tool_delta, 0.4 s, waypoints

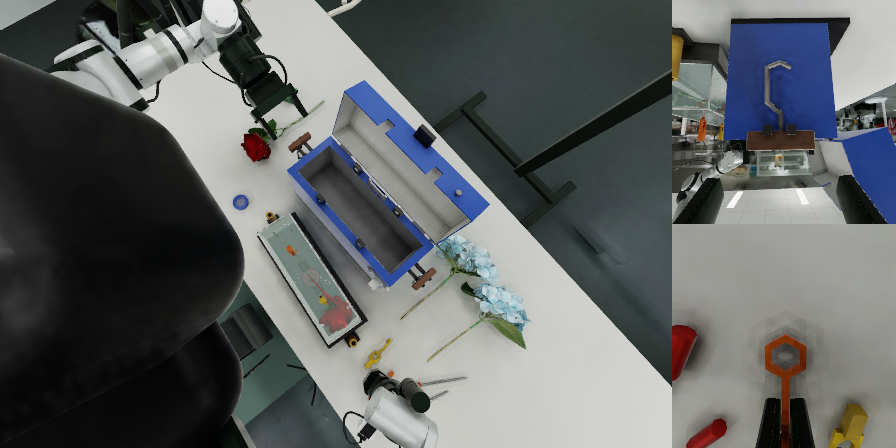R 123 871 -228, 0 100 0, -82 0 57, 5. L -116 675 397, 55 53 -64, 76 0 65, 82. Camera 894, 0 98 22, 100 0 0

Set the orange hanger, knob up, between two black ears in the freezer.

R499500470500500500495 L500500500500500500501
